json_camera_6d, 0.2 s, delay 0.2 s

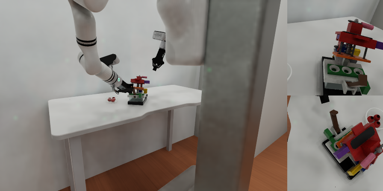R 71 -170 966, -37 91 18, -65 -40 64, 0. L -72 -20 800, 36 30 88, 93 -20 -32, 0. Camera 273, 0 -97 -24
{"right": {"position": [0.071, -0.170, 0.966], "rotation": [-0.659, -0.119, -0.743, -0.654, -0.396, 0.644], "gripper": 0.000}, "left": {"position": [-0.072, -0.020, 0.800], "rotation": [-0.078, -0.933, 0.352, 0.928, -0.197, -0.316], "gripper": 0.000}}

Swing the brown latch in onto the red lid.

{"right": {"position": [0.018, -0.166, 0.939], "rotation": [-0.498, -0.061, -0.865, -0.753, -0.465, 0.466], "gripper": 0.000}, "left": {"position": [-0.064, -0.013, 0.817], "rotation": [-0.078, -0.933, 0.352, 0.926, -0.198, -0.320], "gripper": 0.000}}
